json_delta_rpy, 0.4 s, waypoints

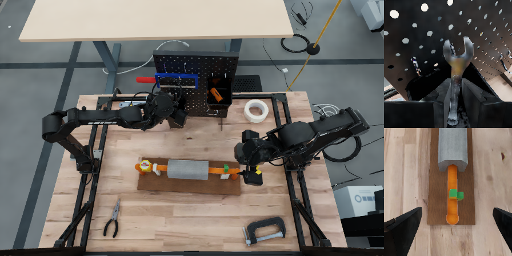R -58 -181 232, 4 49 -87, 100 -7 1, 79. L 212 63 206, 72 -45 -53, -53 -85 -1, 11. Camera -314 -31 1029, 45 2 -89, 0 -100 -3

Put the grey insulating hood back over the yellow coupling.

{"right": {"position": {"x": -0.1, "y": -0.1, "z": -0.2}, "grip": 1.00}, "left": {"position": {"x": 3.4, "y": -0.7, "z": -6.6}, "rotation": {"roll": 3.0, "pitch": 5.4, "yaw": 0.4}, "grip": 0.31}}
